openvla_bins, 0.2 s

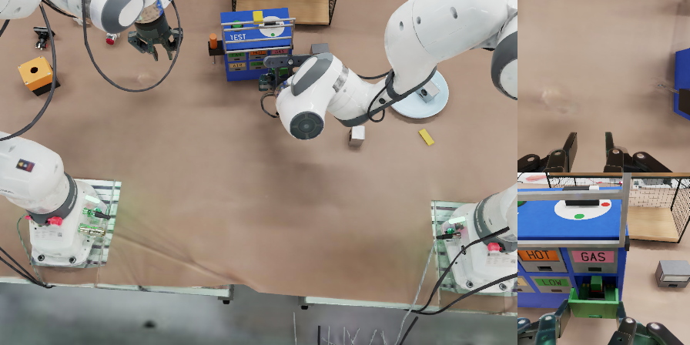R 61 -271 1134, -9 -52 85, 100 -8 5, 50. L -251 -308 1086, 0 33 94, 100 -9 3, 29. Camera 1061, 0 -34 -94

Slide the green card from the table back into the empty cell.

128 124 129 128 128 128 33 128 128 128 128 128 128 91
